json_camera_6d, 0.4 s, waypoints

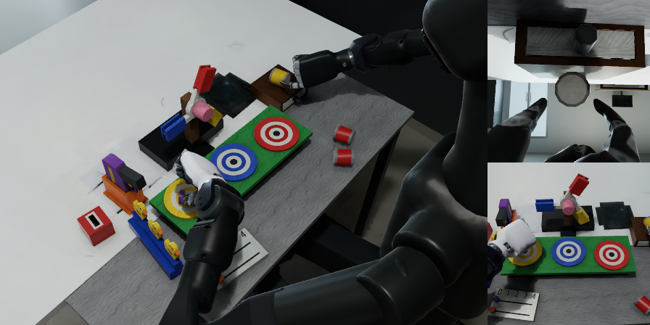R 124 -230 1413, -67 -19 72, -66 60 -45, 51, tips 12 89 171, 12 156 187, -2 93 119, -22 96 123, -41 100 123. L -122 63 1147, -37 54 75, 10 -78 61, 41, tips 31 101 166, 32 164 174, 30 105 106, 50 108 102, 68 113 99. Camera 1036, 0 -62 -78
{"right": {"position": [0.124, -0.230, 1.413], "rotation": [0.345, 0.775, 0.530, -0.656, 0.603, -0.455], "gripper": 0.051, "thumb": [0.012, 0.089, 0.171], "index": [0.012, 0.156, 0.187], "middle": [-0.002, 0.093, 0.119], "ring": [-0.022, 0.096, 0.123], "little": [-0.041, 0.100, 0.123]}, "left": {"position": [-0.122, 0.063, 1.147], "rotation": [-0.922, -0.304, -0.240, 0.099, -0.784, 0.613], "gripper": 0.041, "thumb": [0.031, 0.101, 0.166], "index": [0.032, 0.164, 0.174], "middle": [0.030, 0.105, 0.106], "ring": [0.050, 0.108, 0.102], "little": [0.068, 0.113, 0.099]}}

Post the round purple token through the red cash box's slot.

{"right": {"position": [0.124, -0.230, 1.413], "rotation": [0.344, 0.775, 0.530, -0.656, 0.603, -0.455], "gripper": 0.058, "thumb": [0.012, 0.090, 0.171], "index": [0.012, 0.156, 0.187], "middle": [-0.002, 0.093, 0.119], "ring": [-0.022, 0.096, 0.123], "little": [-0.041, 0.100, 0.123]}, "left": {"position": [-0.132, 0.071, 1.154], "rotation": [-0.927, -0.287, -0.240, 0.083, -0.783, 0.617], "gripper": 0.048, "thumb": [0.031, 0.101, 0.166], "index": [0.032, 0.163, 0.174], "middle": [0.030, 0.105, 0.106], "ring": [0.050, 0.108, 0.102], "little": [0.068, 0.113, 0.099]}}
